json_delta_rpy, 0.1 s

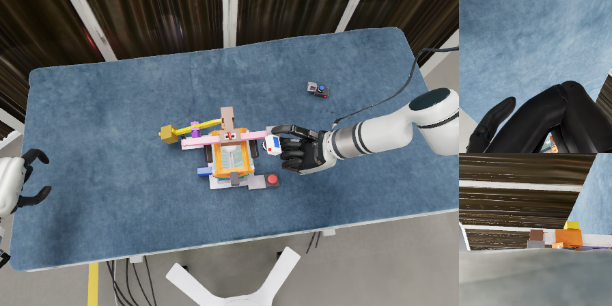R 398 -117 186, 72 69 5, 6 1 -100, 16, tips -16 98 105, -35 115 133, -30 86 77, -42 86 60, -61 81 54. L 370 359 179, 32 -46 -83, 91 -9 40, 46, tips 12 89 118, 34 127 143, 31 83 84, 45 84 67, 61 81 58. Camera 147 10 760, 35 -5 -93, -14 -99 0

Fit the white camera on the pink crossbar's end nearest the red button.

{"right": {"grip": 0.32, "thumb": {"thumb_x": -1.2, "thumb_y": -1.4, "thumb_z": 3.2}, "index": {"index_x": -0.4, "index_y": 4.2, "index_z": 1.4}}, "left": {"grip": 0.50}}
